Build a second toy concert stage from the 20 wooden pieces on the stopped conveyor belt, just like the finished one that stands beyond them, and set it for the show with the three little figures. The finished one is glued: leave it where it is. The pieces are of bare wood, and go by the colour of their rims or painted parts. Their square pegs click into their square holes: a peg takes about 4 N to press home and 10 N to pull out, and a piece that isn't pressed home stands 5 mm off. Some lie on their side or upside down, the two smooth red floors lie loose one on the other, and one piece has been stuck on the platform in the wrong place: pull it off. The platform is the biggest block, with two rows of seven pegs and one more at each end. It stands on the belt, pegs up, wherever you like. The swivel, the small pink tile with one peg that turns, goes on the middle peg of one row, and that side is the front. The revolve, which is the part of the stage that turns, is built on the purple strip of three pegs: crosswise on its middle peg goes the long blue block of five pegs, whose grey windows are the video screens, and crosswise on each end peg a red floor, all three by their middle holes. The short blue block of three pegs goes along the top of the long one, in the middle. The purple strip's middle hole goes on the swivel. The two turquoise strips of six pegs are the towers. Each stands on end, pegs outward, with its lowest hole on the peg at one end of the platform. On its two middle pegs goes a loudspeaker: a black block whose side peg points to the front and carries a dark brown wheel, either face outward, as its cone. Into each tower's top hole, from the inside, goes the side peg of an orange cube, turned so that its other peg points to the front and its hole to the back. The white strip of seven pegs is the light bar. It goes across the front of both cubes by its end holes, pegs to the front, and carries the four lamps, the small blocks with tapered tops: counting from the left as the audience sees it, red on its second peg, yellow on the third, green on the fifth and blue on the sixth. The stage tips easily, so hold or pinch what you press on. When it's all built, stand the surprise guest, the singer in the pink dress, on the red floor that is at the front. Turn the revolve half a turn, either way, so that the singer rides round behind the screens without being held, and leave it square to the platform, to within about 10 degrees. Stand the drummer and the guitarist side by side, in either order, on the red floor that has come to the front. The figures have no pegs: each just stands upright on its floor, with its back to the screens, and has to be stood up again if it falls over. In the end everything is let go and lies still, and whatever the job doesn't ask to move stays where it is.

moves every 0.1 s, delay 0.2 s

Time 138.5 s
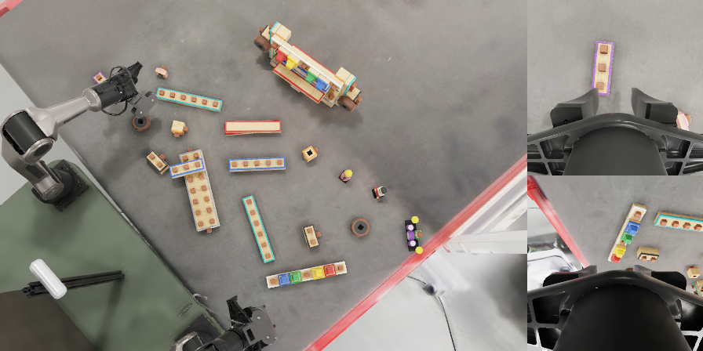C582 R501821208549582528451499587044 L397855362472591530563494578045

L536495494498493489500
L541494493498492488500
L549493491497491486500
L539494492498493488500
L539493492498493487500
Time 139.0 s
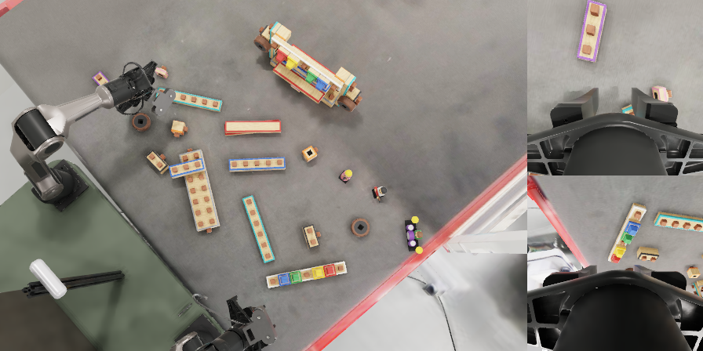C582 R501821208549582528451499587044 L411855360480595523552491585045

L543491492498493486500
L551490492497492484500
L542490493498494486500
L542489491498493486500
L545488490498493485500
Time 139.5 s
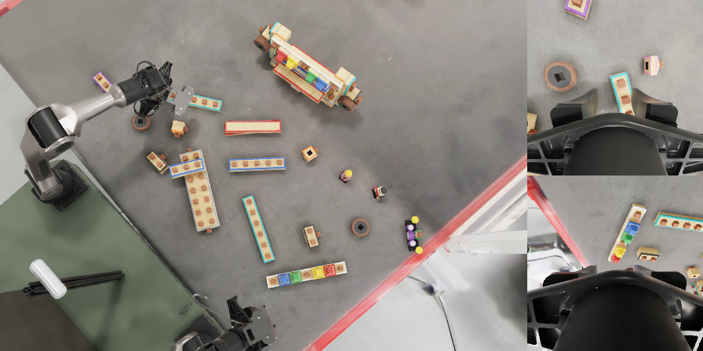C582 R501821208549582528451499587044 L425854357489598518542488590045

L552486488497491483500
L542487490498493485500
L543486488497493485500
L546485486496492484500
L553483485496491483500
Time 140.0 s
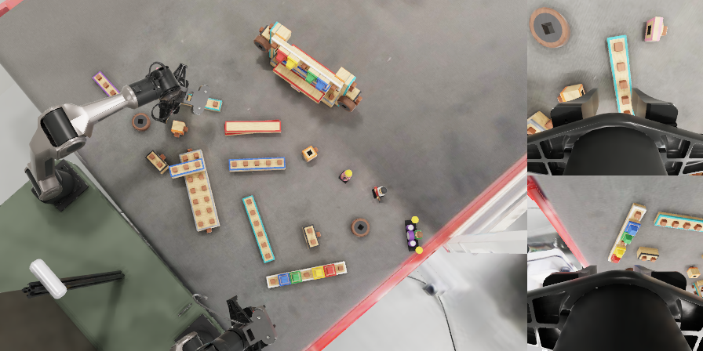C582 R501821208549582528451499587044 L438854353498599514532488594045

L544483487497493485500
L543483485496493485500
L546482483495492484500
L552480480494491482500
L543479483495493485500
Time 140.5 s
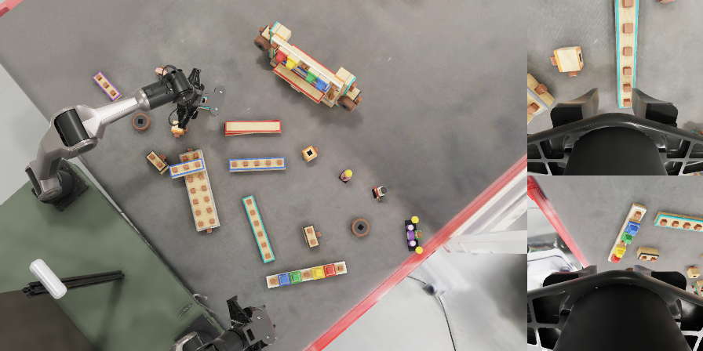C582 R501821208549582528451499587044 L452854348507599509520490597045

L543478483496493484500
L543477483496492483500
L545476482495492483500
L544474484496493483500
L536474489498495484500
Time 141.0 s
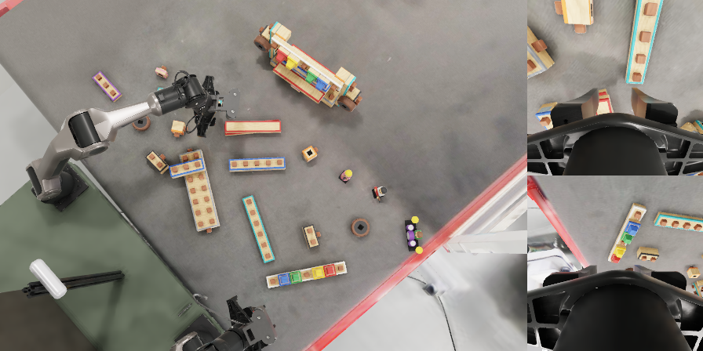C582 R501821208549582528451499587044 L464855342514599504509495599045

L531474490498496485500
L530474491498496485500
L532474492498496484500
L531473493499497484500
L530472494499497484500
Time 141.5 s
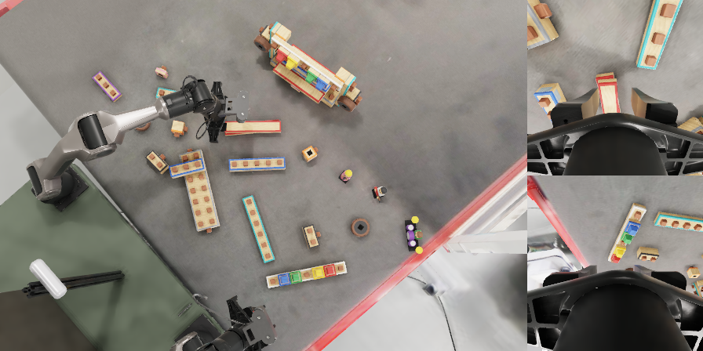C582 R501821208549582528451499587044 L470855339518598502503498600045

L530472494500497484500
L530471494500497484500
L530471494500498484500
L528470495500498485500
L525470496500499485500
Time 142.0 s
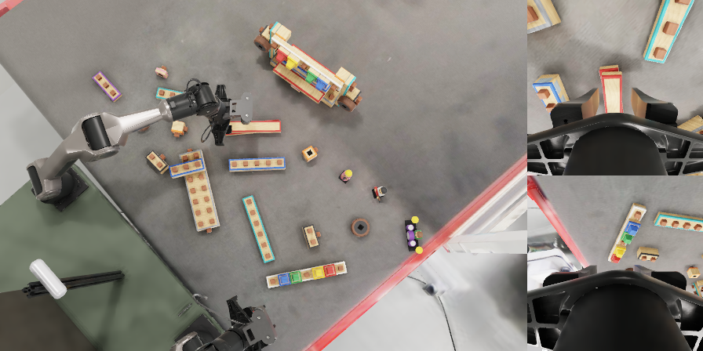C582 R501821208549582528451499587044 L474856337521598501500499600045

L523469497500499486500
L522469498500499486500
L521469498500499486500
L520470498500499486500
L517472499501499488500
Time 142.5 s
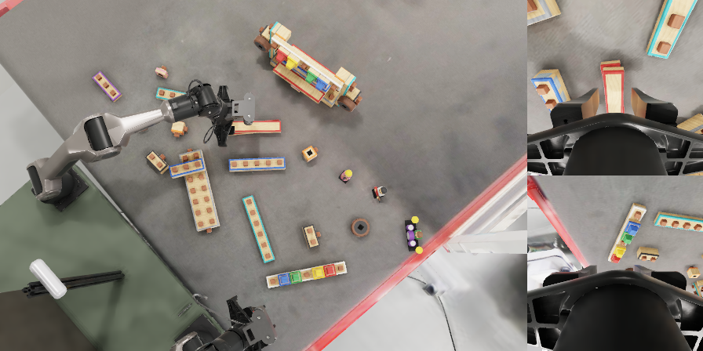C582 R501821208549582528451499587044 L476856337523597501499499600045

L512478500501500491500
L507487500501500495500
L503495500
hold
hold
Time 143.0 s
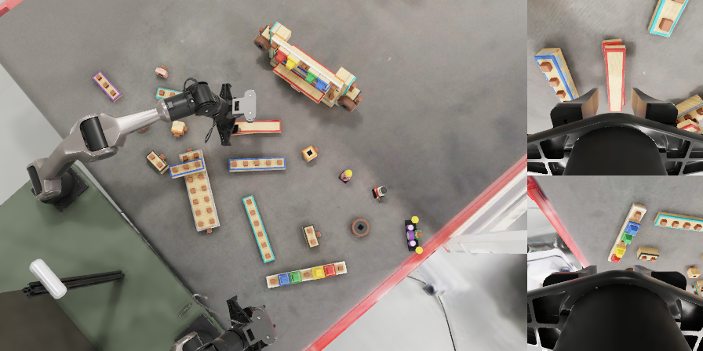C582 R501821208549582528451499587044 L480849336533595502498499600045

hold
hold
L501509500500500500505
L503518499500500499505
L503526499
L503529499
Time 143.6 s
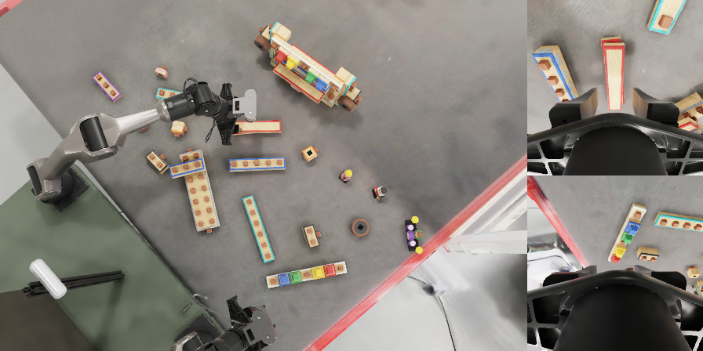C582 R501821208549582528451499587044 L481850337534594502498498600049

L503527499
L502526499
L501525499
L500522499
L500520500
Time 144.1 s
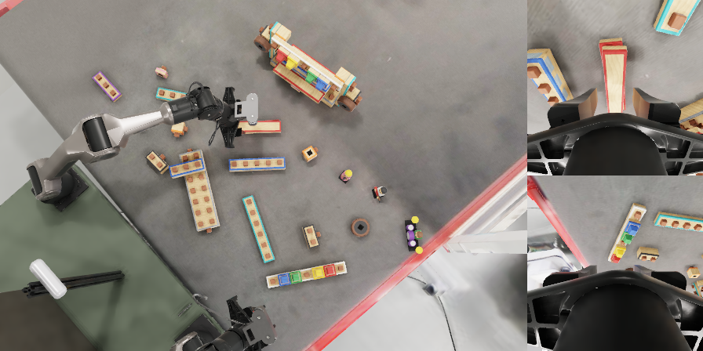C582 R502821208549582528451499587044 L482857337536593503498498600049

L499519499
L499518499
L499519499
L499516499
L498513499
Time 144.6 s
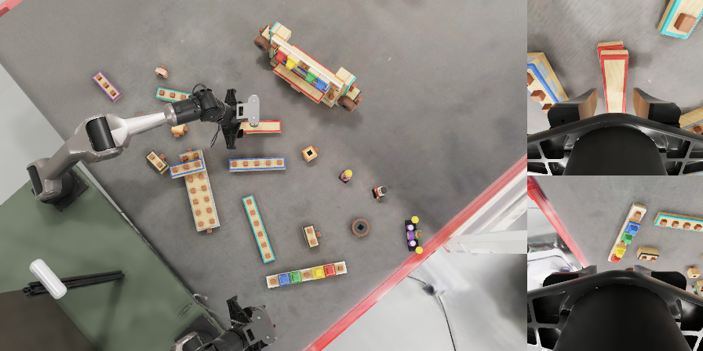C582 R502821208549582528451499587044 L483861337536593503498498600049

L497511499
L497510499
L497510499
L498508499
L498505499
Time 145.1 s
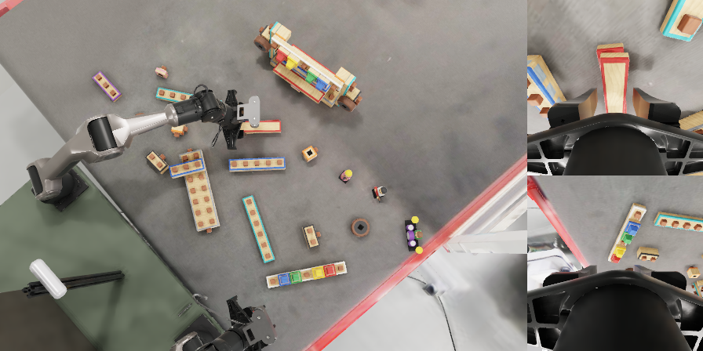C582 R502821208549582528451499587044 L483863337535594502498498600049

L499502500
hold
hold
hold
L500500500500500500468
L500500500500500500468
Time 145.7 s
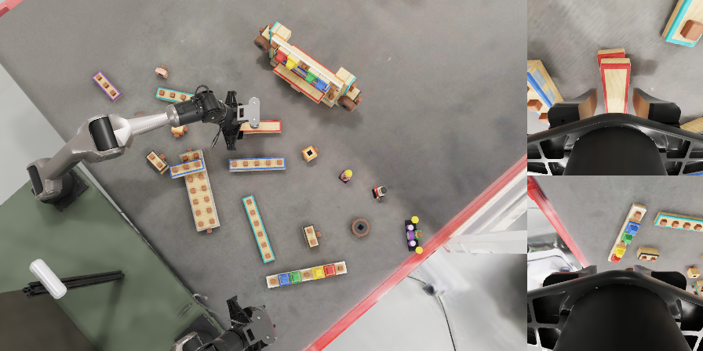C582 R502821208549582528451499587044 L483865336534594502498499600049

L500500500500500500482
L500500500500500500487
L500500500500500500487
L500500500500500500487
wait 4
L499492501
L499484501
L492476508500498500490
L486468515500497500490
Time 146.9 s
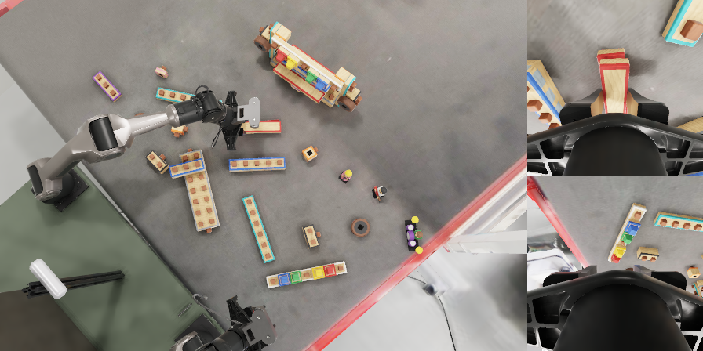C582 R502821208549582528451499587044 L482864336534594502498499600031

L479468524500494499490
L472471532501492499490
L468477534501492499490
L465483532500492500490
L465485530501493500490
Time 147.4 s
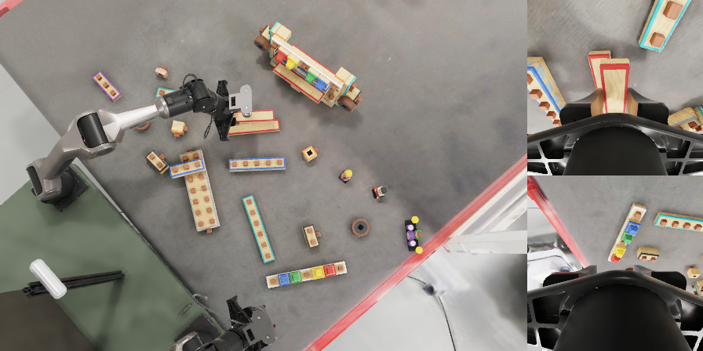C582 R502821208549582528451499587044 L475855344534594504491499600031

L465485529501492499490
L478488520501495498490
L476489519501495498490
L472490519500494499490
L465490521500492499490
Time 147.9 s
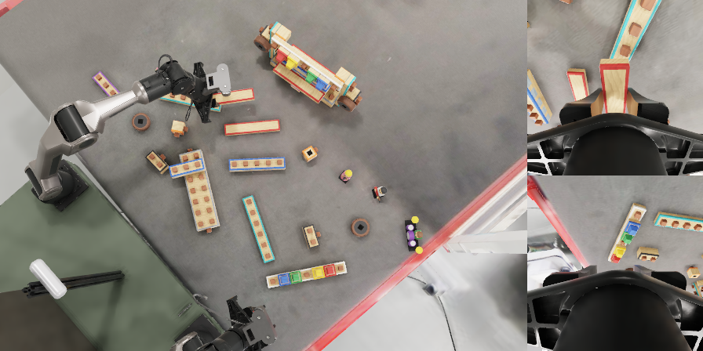C582 R502821208549582528451499587044 L462851354533594507482499598031

L475492517500494499490
L473493516501494499490
L469495516501494499490
L463495516500492500490
L473496514500494500490
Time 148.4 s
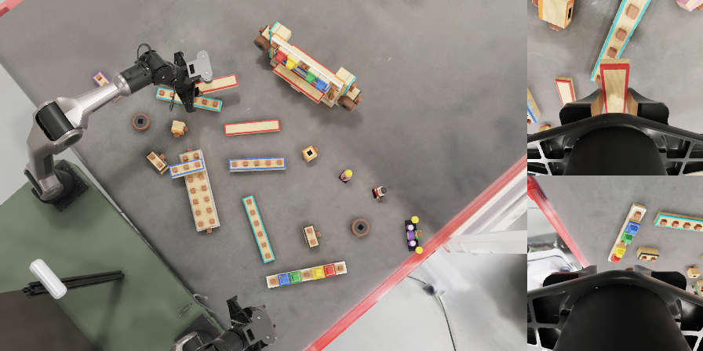C582 R502821208549582528451499587044 L450848359533594510474499597031

L472497512500494499490
L466499511500493499490
L460501511500492500490
L472501509500494500490
L471503508500494500490
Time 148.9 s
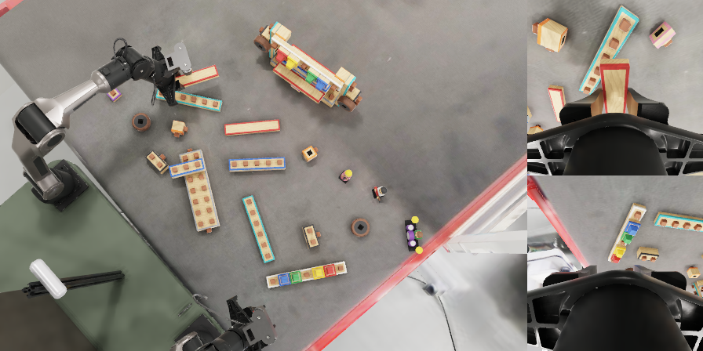C582 R502821208549582528451499587044 L435846364532594513465499594031

L466504506499493500490
L459506505499492500490
L471506505499494500490
L471508503499493500490
L467510501499493501490
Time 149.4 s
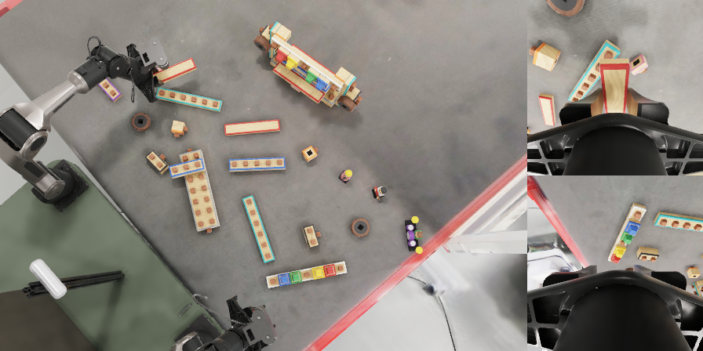C582 R502821208549582528451499587044 L421845366531594516456499590031

L460511499499491501490
L470510500499494501490
L471512498499493501490
L467515495498493501490
L461518493498491501490
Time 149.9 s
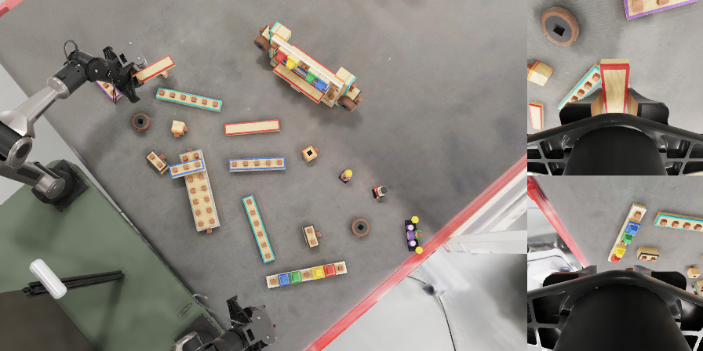C582 R502821208549582528451499587044 L409846365530593520448498586031

L472515496498493501490
L473516494498493501490
L470519490498493501490
L466522487497492501490
L475519491497494501490
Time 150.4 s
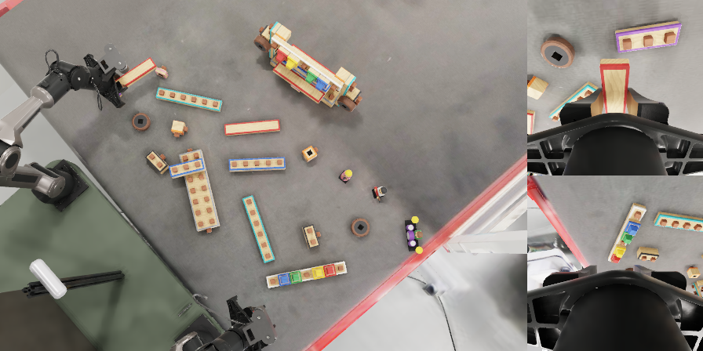C582 R502821208549582528451499587044 L396849361528593524440498580031

L480518493497495501490
L483518493497495501490
L483520492497495501490
L485519492497496501490
L489516495496497501490
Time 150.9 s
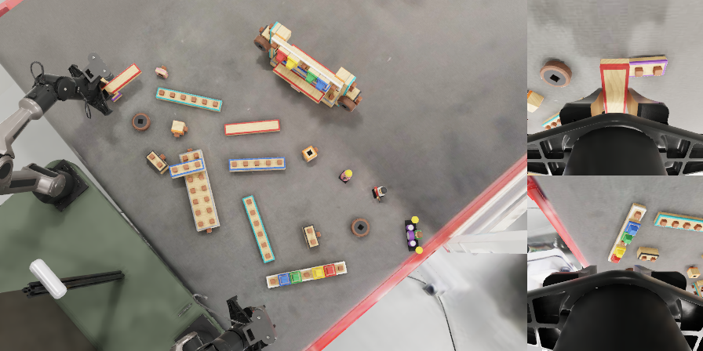C582 R502821208549582528451499587044 L387853357526593526434497575031

L493517496496498501490
L495518497496498501490
L496519497496498502490
L496519497496499502490
L495520497495499502490
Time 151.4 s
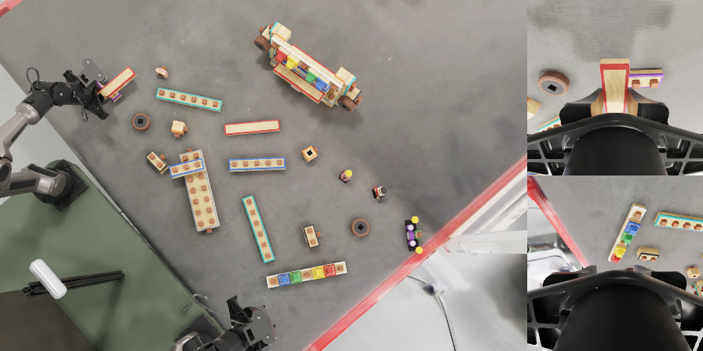C582 R502821208549582528451499587044 L384856356526593527432497574031

L495520497495499502490
L496519497495499501490
L497517497495499501490
L498516497495499502490
L498515497494499502490
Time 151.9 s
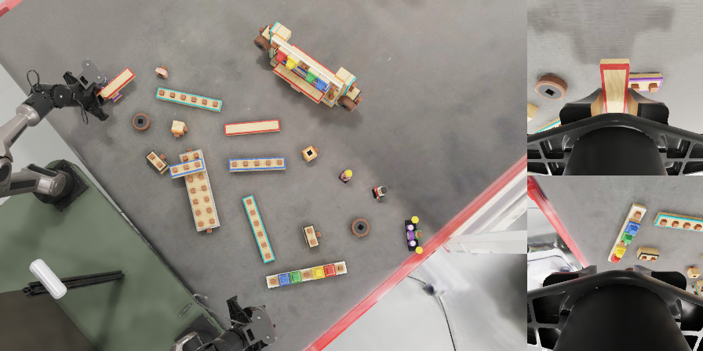C582 R502821208549582528451499587044 L383857356526592528432497573031

L498515497494499502490
L497515497494499502490
L498511498496499502490
L499506499
L499503499
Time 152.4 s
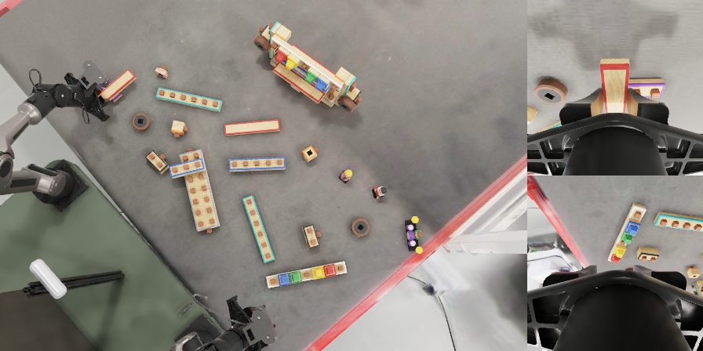C582 R502821208549582528451499587044 L383860355525594525431499573031

hold
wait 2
L498502499
L497504499499500500490
L499505499
L501504498
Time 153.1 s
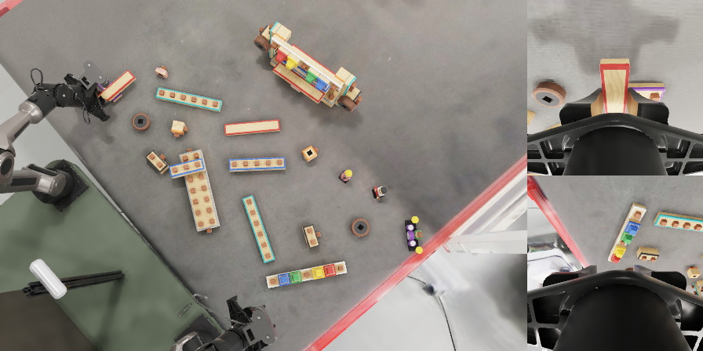C582 R502821208549582528451499587044 L382861355523594524431498572031

L502504498
L501504497
L500505497
L499506497
L499506498
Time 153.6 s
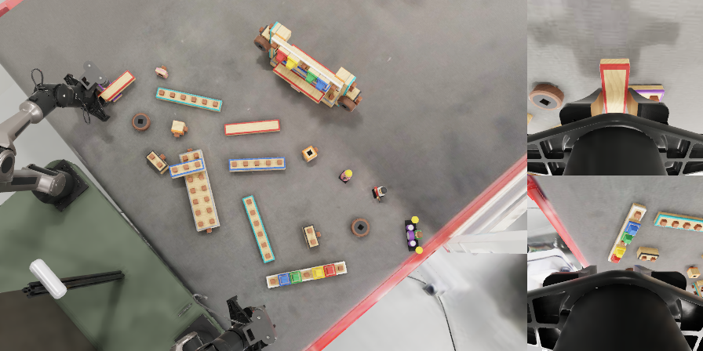C582 R502821208549582528451499587044 L382862355524594525431498572031

L500505498
L500505499
L501503500
L502501502
L502500503
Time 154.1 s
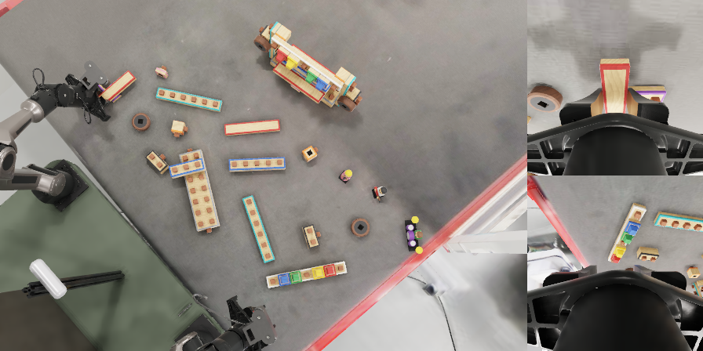C582 R502821208549582528451499587044 L382864356523594524431498572031

L501501501
L500502497
L500502497
L500502497
L500502497
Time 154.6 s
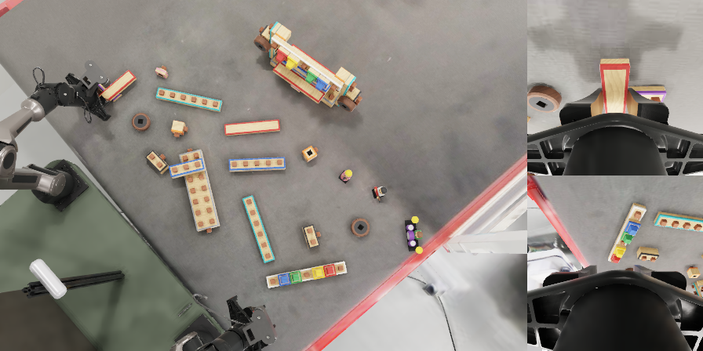C582 R502821208549582528451499587044 L382864356523594524431498572031

L500502497
L500502497
L500501497
L500501497
L500501497
L500501498
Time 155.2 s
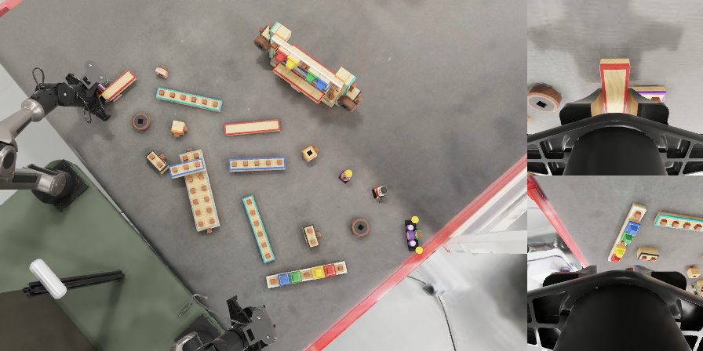C582 R502821208549582528451499587044 L382864356524594525431499572031

L500501498
L500501498
L500501498
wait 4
L500503498
L501506498499501500490
L501506498
L500507496498501501490
L500507495497501501490
L499508492496501501490
L499509490495502502490
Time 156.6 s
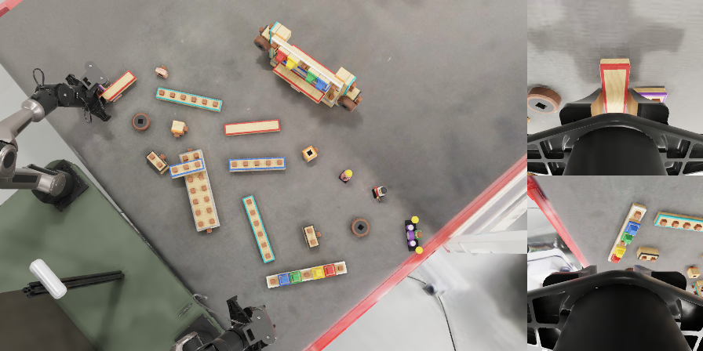C582 R502821208549582528451499587044 L382865356524594525431499572031

L499508491495501501490
L498510489494501502490
L498511487494502502490
L497512486493502502490
L497514485493502503490
L496515482492502503490
L495517480491502503490
L500500500500500500490
hold
L499501498
L499502496
L500500499
L501499501500500500490
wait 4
L501499501500500500515
L501498501500500500515
L501498501501500500511
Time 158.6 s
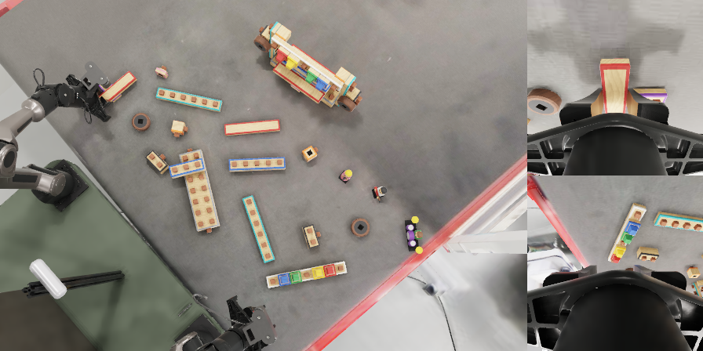C582 R502821208549582528451499587044 L382865356524594524431499573034

L501498503
L500489503
L498481502
L498467501
L499456502502501499500
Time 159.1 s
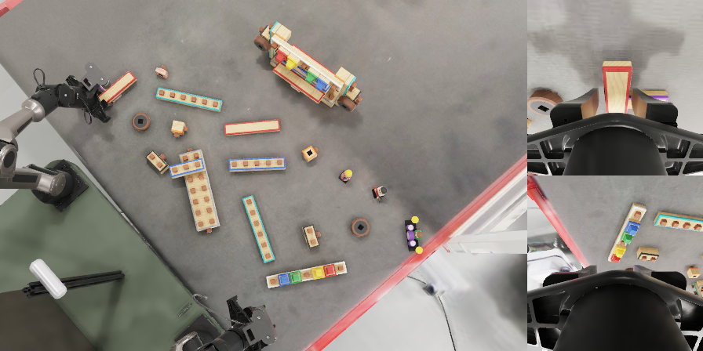C582 R502821208549582528451499587044 L382864354523595523431499573045

L511458509502503499500
L523465515502506499500
L532471519502507499500
L526481515502505499500
L528485513501505499500
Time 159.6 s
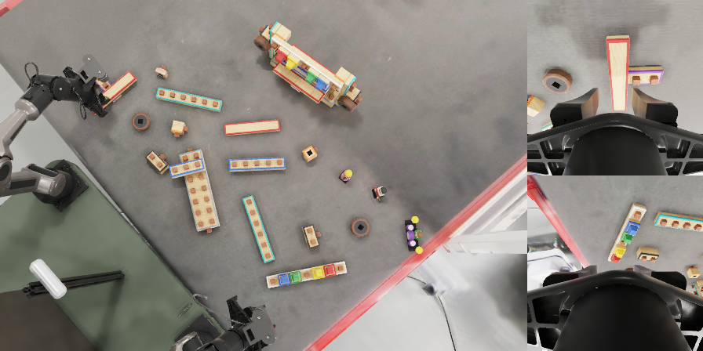C582 R502821208549582528451499587044 L387850357525594522436499577045

L533485514501506499500
L540482516502507498500
L530484513502505498500
L532485510502505498500
L536485509502506499500
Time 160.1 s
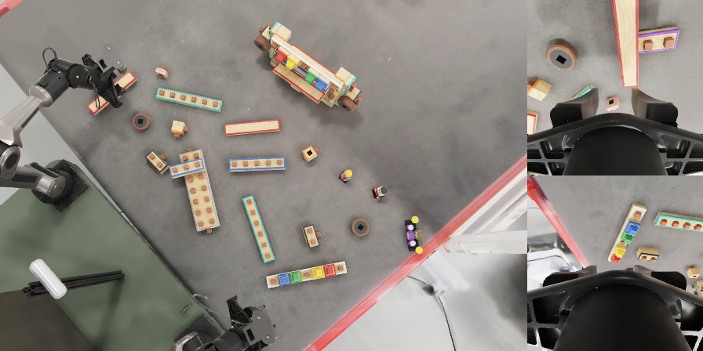C582 R502821208549582528451499587044 L399847362527594519443500582045

L543483510503507498500
L533484508503505498500
L533485506503505498500
L537485504503506498500
L544484503503507497500
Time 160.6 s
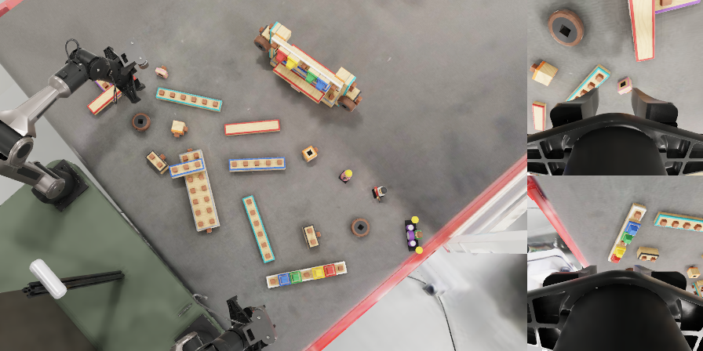C582 R502821208549582528451499587044 L413845364528595516450500587045

L533484503503505497500
L533485500503505497500
L537485498503505497500
L544484496503506497500
L534484498503505497500
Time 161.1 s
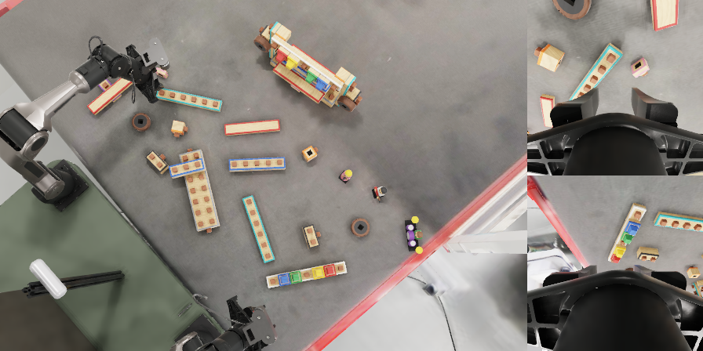C582 R502821208549582528451499587044 L427845364528595513458500591045

L533484495503505496500
L536484493503505496500
L543484491504506496500
L533483493504505496500
L532484491503505496500
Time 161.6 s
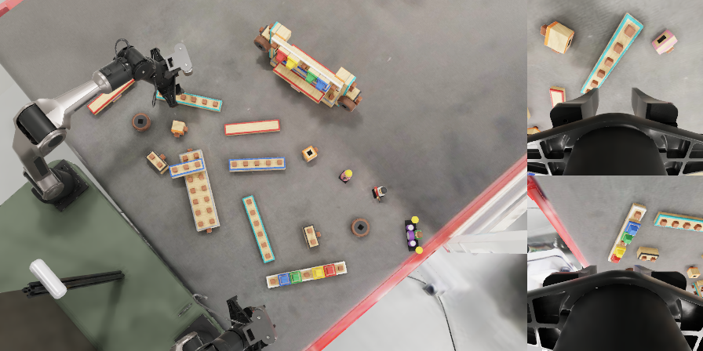C582 R502821208549582528451499587044 L442846360529595510466500594045

L534484488503505495500
L539484486503506495500
L531482489504504495500
L530482487504504495500
L532482485504505495500
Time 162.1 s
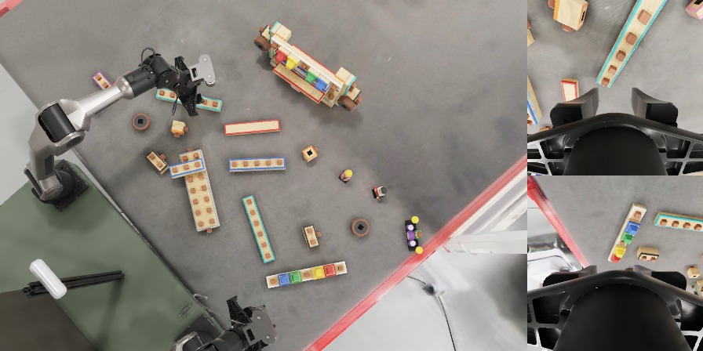C582 R502821208549582528451499587044 L455849354529596507474501596045

L537483481503506494500
L529481486503505494500
L528481484503504494500
L528480483503504494500
L529479483503504493500
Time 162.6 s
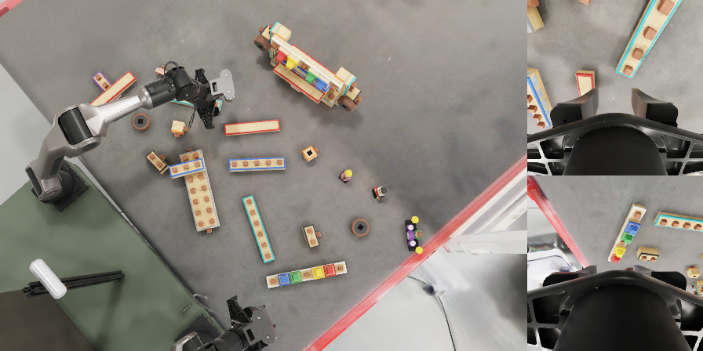C582 R502821208549582528451499587044 L466853347528596505481501598045

L526479483503504494500
L519476490503503494500
L515475493503502493500
L514474495504501493500
L515474495504501493500
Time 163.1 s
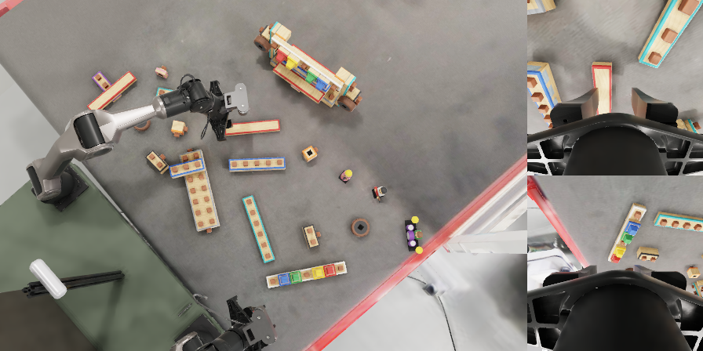C582 R502821208549582528451499587044 L473857340528596503486501599045

L515474496504501492500
L514473496503502492500
L514472498503501492500
L515471498504501491500
L515471497503501491500
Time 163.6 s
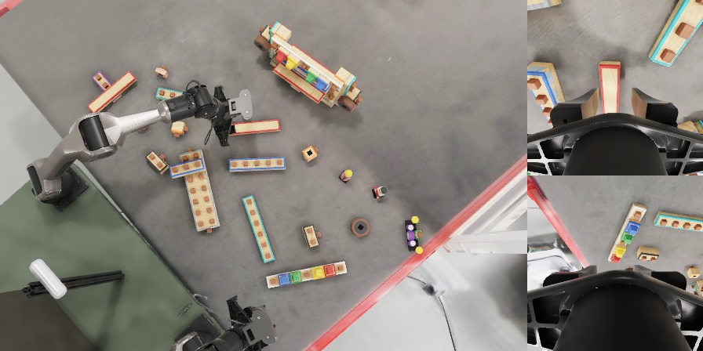C582 R502821208549582528451499587044 L476859338527596503487501599045

L513470499503501492500
L512469502504501491500
L510468502503500491500
L509468502503500492500
L509468503503500492500
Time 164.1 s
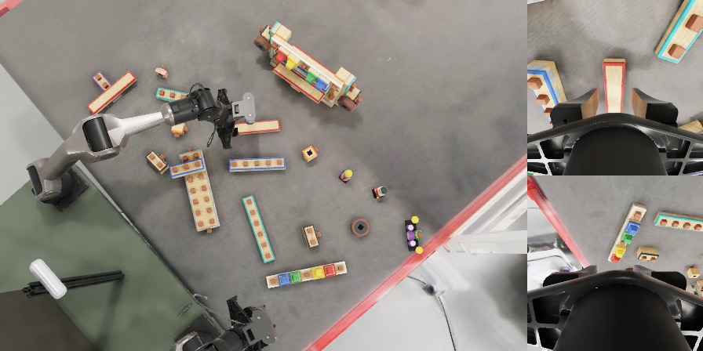C582 R502821208549582528451499587044 L477860336527596503488501599045

L509467503503500492500
L507471502503500493500
L505477502502500494500
L503487501502500496500
L502495501
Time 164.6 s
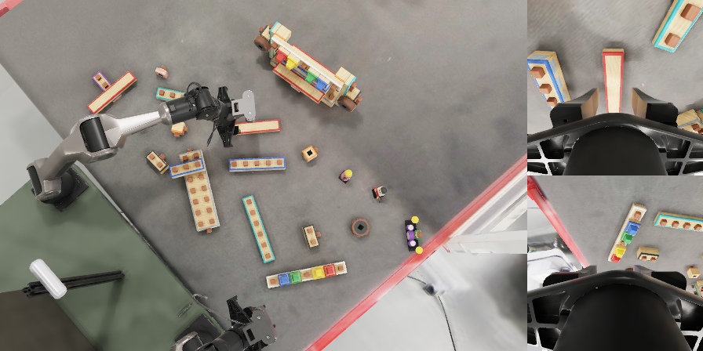C582 R502821208549582528451499587044 L479853337532595505488499599045

hold
L500503500
L499503500
L499503500
L499502500
